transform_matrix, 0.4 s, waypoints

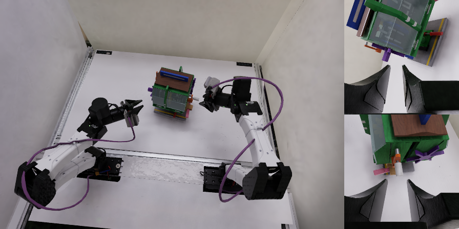R 294 -157 232, 40 80 -44, 92 -36 18, 37. L 257 125 203, 53 -84 -15, -59 -23 -78, 24. Camera -161 -50 922, 47 3 -88, 10 -99 2
right matrix: 0.010 0.915 0.403 0.294 0.472 -0.360 0.805 -0.157 0.882 0.182 -0.436 0.232; gripper: 0.037
left matrix: -0.615 -0.585 0.529 0.257 -0.497 -0.233 -0.836 0.125 0.612 -0.777 -0.148 0.203; gripper: 0.024

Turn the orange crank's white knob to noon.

right matrix: -0.072 0.924 0.376 0.297 0.557 -0.276 0.783 -0.157 0.827 0.266 -0.495 0.234; gripper: 0.038
left matrix: -0.696 -0.468 0.545 0.243 -0.487 -0.251 -0.837 0.121 0.528 -0.848 -0.053 0.210
